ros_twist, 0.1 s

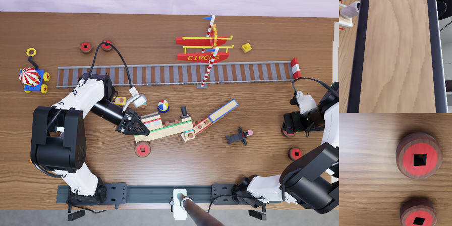R 228 -442 111, 2 -5 -100, 8 -100 5, 79. L 201 79 156, -40 -85 -34, -47 -13 87, 31. Camera 40 21 912, 28 -2 -96, 0 -100 2

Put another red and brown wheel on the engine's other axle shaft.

right_twist: {linear: {x: 0.014, y: -0.062, z: -0.041}, angular: {x: -0.02, y: 0.02, z: 0.01}}
right_gripper: {position: 0.080}
left_twist: {linear: {x: 0.000, y: 0.000, z: 0.000}, angular: {x: 0.00, y: 0.00, z: 0.00}}
left_gripper: {position: 0.000}
